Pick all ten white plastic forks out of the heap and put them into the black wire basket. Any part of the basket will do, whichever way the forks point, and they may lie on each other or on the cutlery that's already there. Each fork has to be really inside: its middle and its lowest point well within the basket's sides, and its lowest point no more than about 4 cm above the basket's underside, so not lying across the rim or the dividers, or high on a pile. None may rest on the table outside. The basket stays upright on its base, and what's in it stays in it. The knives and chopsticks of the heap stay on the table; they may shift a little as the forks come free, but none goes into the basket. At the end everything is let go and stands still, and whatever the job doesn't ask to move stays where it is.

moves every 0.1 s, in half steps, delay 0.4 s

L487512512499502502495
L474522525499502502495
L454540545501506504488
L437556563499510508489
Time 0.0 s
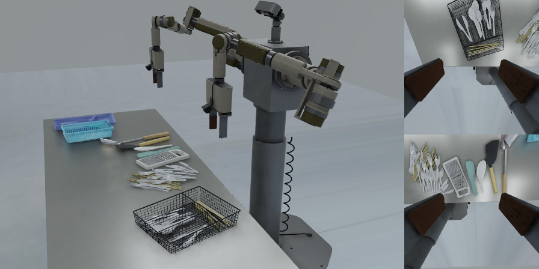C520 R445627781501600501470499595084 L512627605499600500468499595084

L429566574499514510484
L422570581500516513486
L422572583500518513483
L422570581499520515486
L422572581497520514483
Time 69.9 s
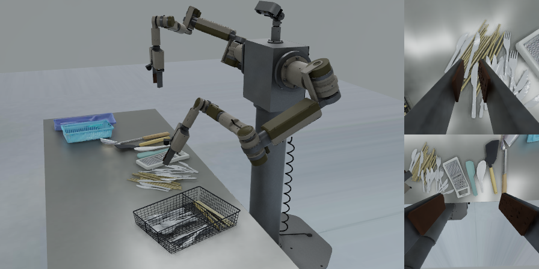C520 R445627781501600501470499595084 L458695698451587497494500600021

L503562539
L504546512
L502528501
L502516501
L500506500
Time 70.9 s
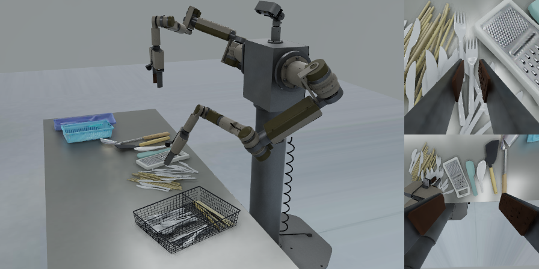C520 R445627781501600501470499595084 L457710726450586503505500600021

L506528500
L502526501
L500520500
L502512501
L502506501
hold
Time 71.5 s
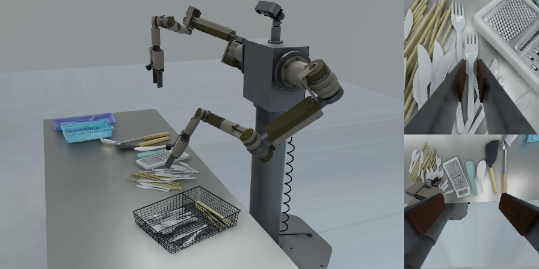C520 R445627781501600501470499595084 L458714727450586503505500600015

hold
hold
L500498500500500500495
L500500500500500500495
L500500500500500500495
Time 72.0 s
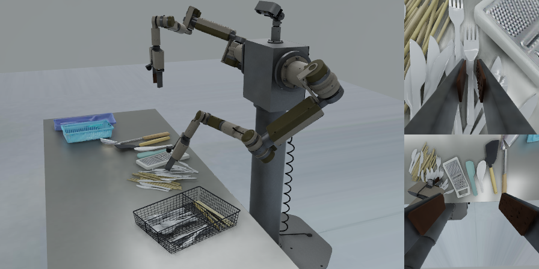C520 R445627781501600501470499595084 L458717727450586503505500600015

L500500500500500500495
L500500500500500500495
L500500500500500500495
L500500500500500500495
L500490500500500500508
L500480500
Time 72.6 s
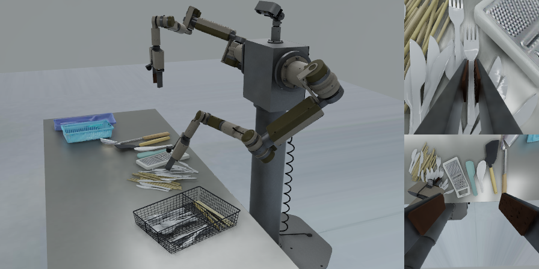C520 R445627781501600501470499595084 L458717727450586503505500600007

L498462499
L498448499
L498452499
L498460499
L498478499
L498494499
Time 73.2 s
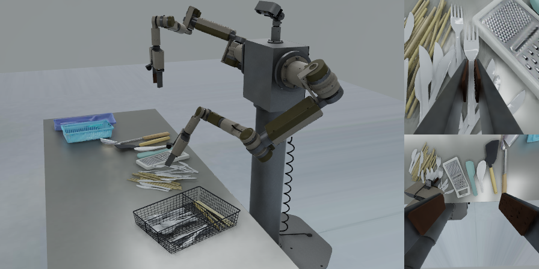C520 R445627781501600501470499595084 L458711727450586504506499600007

hold
hold
hold
hold
L502488484
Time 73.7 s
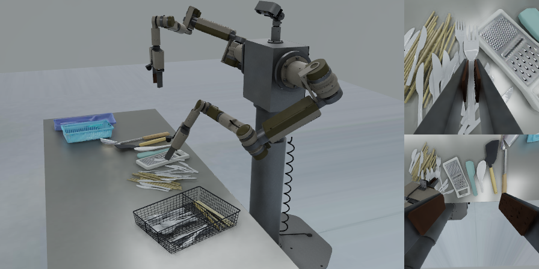C520 R445627781501600501470499595084 L458704727449586504506499600007

L501476466500496500500
L501462432500490500500
L504450406498486499500
L502462380498480499500
L503480367500478500500
L502492358499474502500
L504498359499472502500
L507502362500472500500
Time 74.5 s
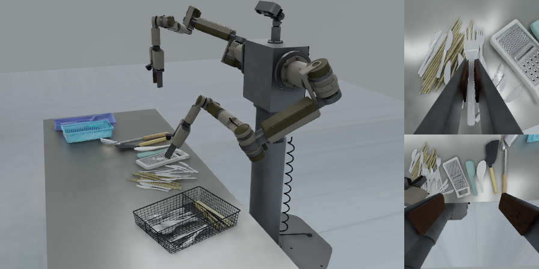C520 R445627781501600501470499595084 L459695711450587499497500600007

L507502362500470500500
L505500360498470499500
L505500360498472499500
L507500362500474500500
L507500362500474500500
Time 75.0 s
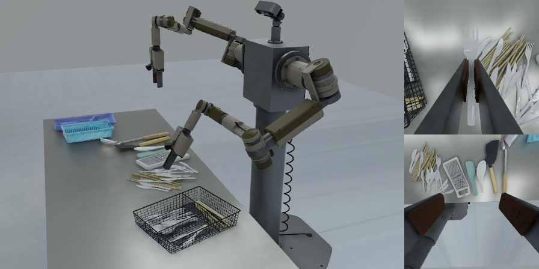C520 R445627781501600501470499595084 L460694674451586487472499596007

L507500360500476500500
L508500358500478500500
L508524377498484499500
L505550396498488499500
L506560443
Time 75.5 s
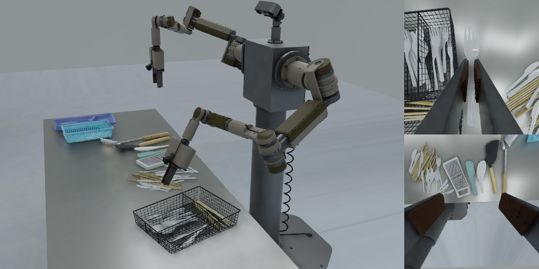C520 R445627781501600501470499595084 L462694638457587474448500586007

L504558482
L501542498
L502528501
L500512500500502500514
L500504500500502500514
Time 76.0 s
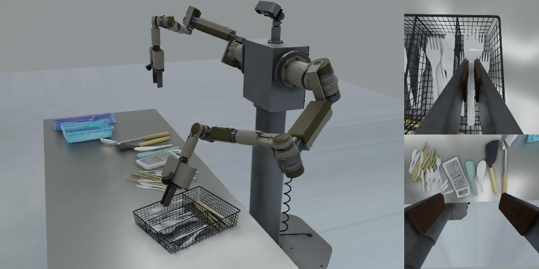C520 R445627781501600501470499595084 L463704613460586469439500579007

hold
hold
hold
hold
hold
